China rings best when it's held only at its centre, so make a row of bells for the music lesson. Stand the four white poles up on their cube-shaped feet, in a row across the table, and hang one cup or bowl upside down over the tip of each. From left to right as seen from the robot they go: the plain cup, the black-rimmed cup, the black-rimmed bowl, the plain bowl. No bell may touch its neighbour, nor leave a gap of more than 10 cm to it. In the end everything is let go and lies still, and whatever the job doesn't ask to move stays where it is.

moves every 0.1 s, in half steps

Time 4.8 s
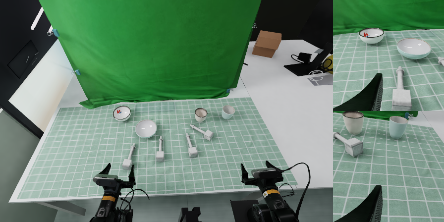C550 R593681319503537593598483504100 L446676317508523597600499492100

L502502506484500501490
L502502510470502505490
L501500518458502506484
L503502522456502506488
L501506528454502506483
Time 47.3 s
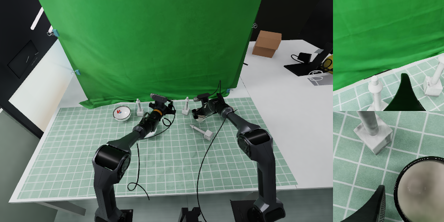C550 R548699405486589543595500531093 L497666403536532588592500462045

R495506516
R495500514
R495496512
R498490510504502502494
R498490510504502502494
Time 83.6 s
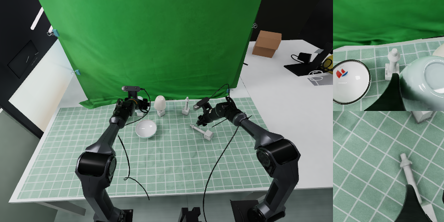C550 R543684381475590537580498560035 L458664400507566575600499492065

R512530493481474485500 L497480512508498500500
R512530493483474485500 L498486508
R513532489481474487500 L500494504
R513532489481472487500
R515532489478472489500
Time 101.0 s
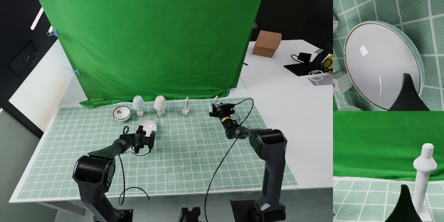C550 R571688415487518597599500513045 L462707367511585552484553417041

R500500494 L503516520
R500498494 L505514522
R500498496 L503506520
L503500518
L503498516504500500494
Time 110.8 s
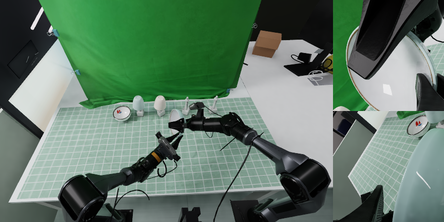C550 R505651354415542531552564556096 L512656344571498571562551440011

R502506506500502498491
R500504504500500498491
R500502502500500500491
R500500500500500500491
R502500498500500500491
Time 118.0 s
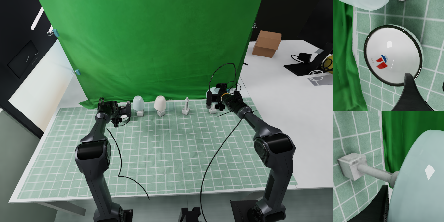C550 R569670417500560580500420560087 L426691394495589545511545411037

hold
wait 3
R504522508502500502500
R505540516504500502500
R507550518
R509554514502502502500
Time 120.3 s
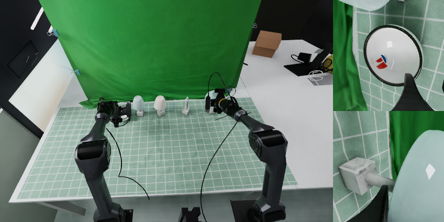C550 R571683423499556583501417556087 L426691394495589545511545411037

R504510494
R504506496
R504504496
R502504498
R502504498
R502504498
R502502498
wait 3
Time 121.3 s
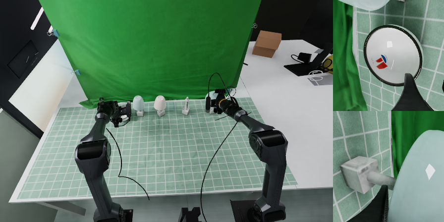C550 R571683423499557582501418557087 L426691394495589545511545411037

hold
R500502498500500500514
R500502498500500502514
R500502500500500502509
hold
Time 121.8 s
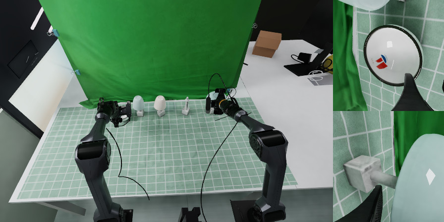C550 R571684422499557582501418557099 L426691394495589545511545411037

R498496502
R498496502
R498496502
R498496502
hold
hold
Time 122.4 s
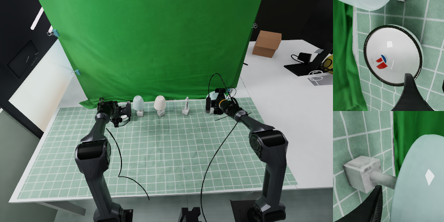C550 R571684422499557582501418557099 L426691394495589545511545411037

R499484478 L498528506
R500472456 L497558514
R500476460 L497554514
R496478456 L498548510
R492482454 L498536508
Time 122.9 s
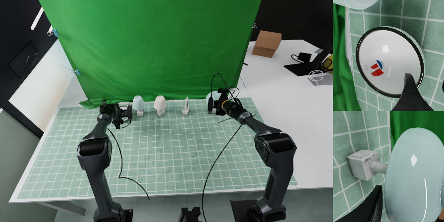C550 R573678415499556583503417556099 L426698397495589544511545411037

R492482450 L498530510
R490484456 L498528508
R492488462 L498526506
R493494472 L498518504
R495502484 L498518506
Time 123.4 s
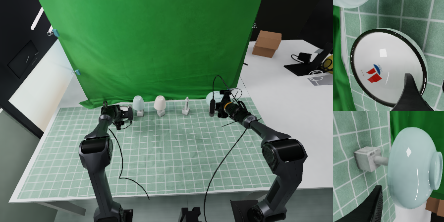C550 R572674409499556583503417556099 L426702398495589544511545411037

R494506492 L498518508
R494508494 L498520508
R494508494 L498518510
R494508494 L497514512
R496508496 L497512514
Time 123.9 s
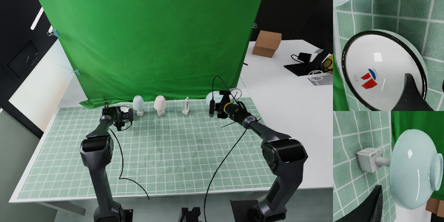C550 R572674408499556583502417556099 L425707399495590543511544411037

R500506498 L497506512
L500500510
L500498508504500500494
L498496506504500500494
L500496506504500500488
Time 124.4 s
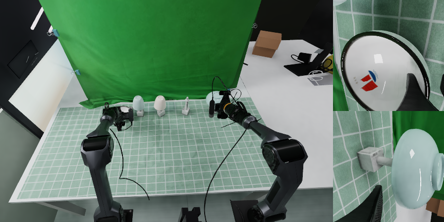C550 R572675407499556583502417556099 L425708399495590544511544411030

L498498506504500502488
L498498504504500502488
L500500502502500500488
L500502498500500500490
L500502496498500500493
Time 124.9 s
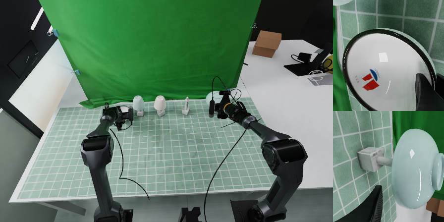C550 R572675407499556583502417556099 L425708400495589545511546412011

L500500498500500500494
L500498498500500500494
L500498498500500500495
L500498498500500500495
L500498498500500500504
hold
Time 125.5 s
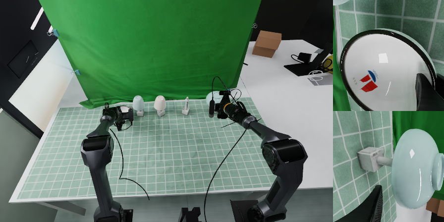C550 R572675407499556583502417556099 L425708400495589545511545412011

hold
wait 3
R484496489500498508500 L502470490498498498500
R469492479501496516500 L505442480496496496500
R465488476501494516500 L507436478498496494500
R455478474505492524500 L516442465495488486500
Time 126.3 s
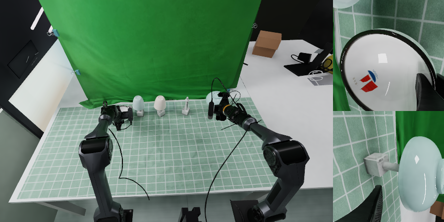C550 R569675405496557582504418557099 L426703396496591542512542410011

R449474470505492528500 L524458451491482478500
R444472463507492532500 L537476436485478467500
R442470461507490532500 L547486432484476461500
R442470459506492534500 L559486439484474459500
R444468459504492534500 L566482447486472459500
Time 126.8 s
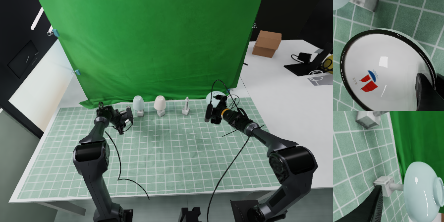C550 R558672396480553582517419557099 L434698383510594532534527410011

R446468458504492536500 L572476457490470459500
R448468458504492536500 L578474463492470458500
R450466458504492536500 L585468474494472458500
R450464456504492536500 L593464480494472458500
R452464456504492534500 L595458486494474458500
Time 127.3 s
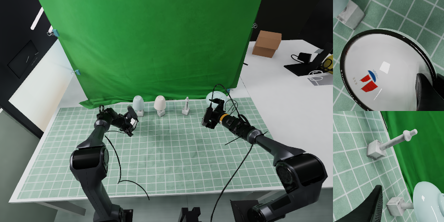C550 R549668387465547581531424557099 L449693376529591530557509418011

R454464458504492534500 L595454490496474458500
R467472470505494526500 L568464495497482468500
R471472471503496526500 L568460495497482470500
R469470469503496526500 L572456497497482468500
R473472473503496524500 L564458497499484472500
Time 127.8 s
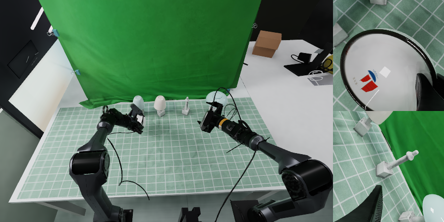C550 R542664380455540580541429558099 L463687374543584533568493427011

R473470471503494524500 L566452499499484470500
R471470467503494526500 L570446499500484466500
R475470471503494524500 L564448503499484470500
R473470469503494524500 L566442501499484468500
R475468467503494526500 L568438499500484466500
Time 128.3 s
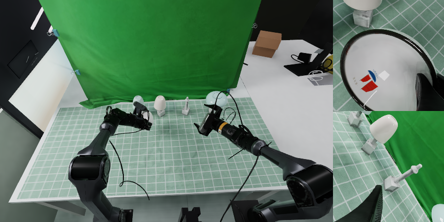C550 R537661374447533578548435560099 L475678373555575536573478435011

R477470469503496526500 L562440499501486468500
R477470469503496526500 L564436495499488468500
R477468467503496526500 L566430493500488466500
R479468469503494524500 L562432491498490466500
R481468469503494526500 L563428487498490466500
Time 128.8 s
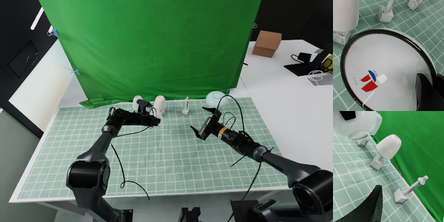C550 R533657367440525576554443562099 L487667371566563540572462442011

R481468467503494526500 L563426485496492464500
R481470467503494524500 L561428483496492466500
R483468467501496526500 L559426479494494464500
R486468465501496526500 L559422473494494464500
R487468467501496526500 L555426474494496466500
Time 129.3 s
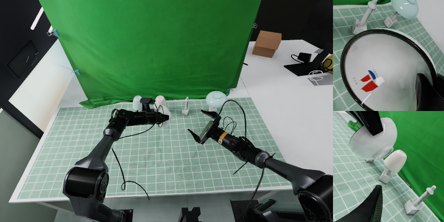C550 R529654360434517573559451564099 L498654366577550541564444448011

R487468467503494526500 L555426468492498464500
R488466465503494526500 L556426464490498463500
R489468467501494524500 L550432466490498465500
R491468468501494524500 L546436464487500467500
R493470470501496524500 L542442466487500469500
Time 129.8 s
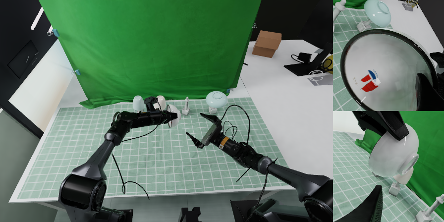C550 R526650353429509570562460568099 L507643360585536539552428454011

R493472474501496522500 L538448468487500471500
R497474480501498518500 L531456473491500478500
R499476482501498518500 L525464477491500480500
R499476482501498516500 L523470481491502482500
R499478484503498516500 L521472483491502484500
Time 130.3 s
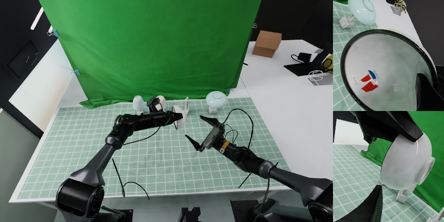C550 R525648348426502568563467570099 L512638355588528537543419461011

R501478488503498514500 L519474483493502486500
R501480488503500512500 L519474483493502486500
R501480488501500512500 L517476483493502486500
R503480488501500512500 L517476485493500488500
R502482492502500510500 L515476487495500488500
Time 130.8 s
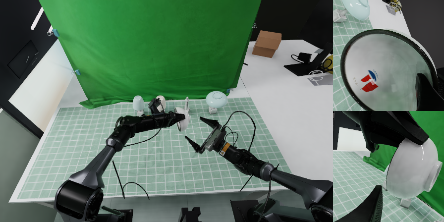C550 R524647346425499567564470571099 L514636352590525536538414466011

R502484496502500508500 L512480491496500492500
R502486498504500506500 L508482494500502492500
R504486500504502506500 L506484496
R504486500504502506500 L506484496
R504488500 L506484496
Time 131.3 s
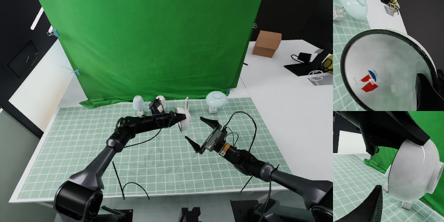C550 R524646345426497567565472571099 L515635352590523536536413467011

R502490500 L506486496
R502494500 L504488496
L504490496
L504492496
L502494498
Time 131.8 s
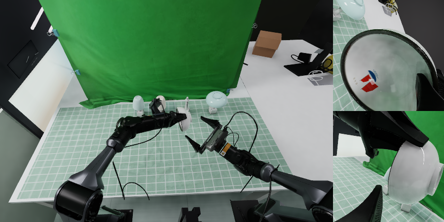C550 R525645345426495567565472570099 L515634352591522536534412466011

L500496498
L500496500
hold
hold
hold
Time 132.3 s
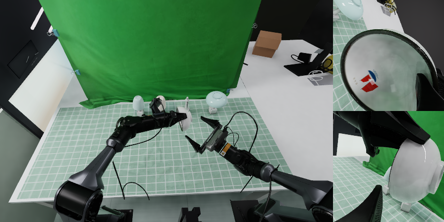C550 R525645345426495567565472570099 L516634351591521535534413465011

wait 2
R485500515498498508500
R473502529497496516500
R462500540497496516500
R458494542497498514500
R462490538498498510500
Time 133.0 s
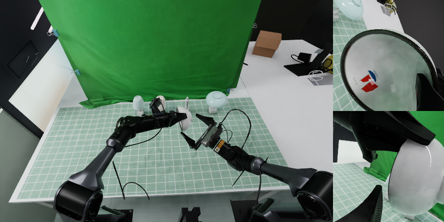C550 R520645350425491566566476571099 L516634351591521535534413465011

R475492525498500506500
R479494521
R479496519
R479498521
R479500521
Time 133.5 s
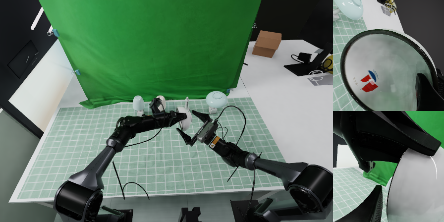C550 R516644354425489566566479572099 L516634351591521535534412466011

R481502519
R481504519
R481504519
R483504517
R489504514
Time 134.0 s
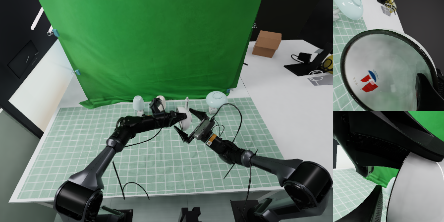C550 R513643356426489566567479572099 L516634351591521535534412466011

R494506510
R494506508498500498495
R494506508498500498495
R494506508498500498491
R496504504500500500491
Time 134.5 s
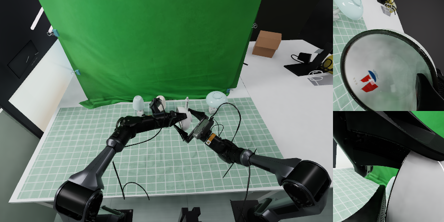C550 R512644357426489566566479572090 L516634351591521535534412466011

R498502502500500500491
R498500500500500500491
R500498500500500500491
R500498502500500500495
R500498500500500500495
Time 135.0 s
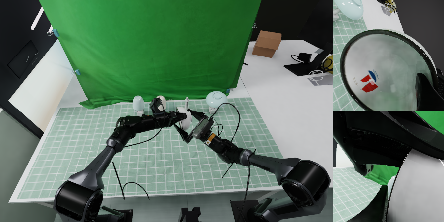C550 R512644357425490566566479572087 L516634351591521535534412466011

R500498500500500500495
R500500500500500500505
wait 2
R500498500 L500502500498500502523
L500504500498500502523
R500496500 L472500491498500502513
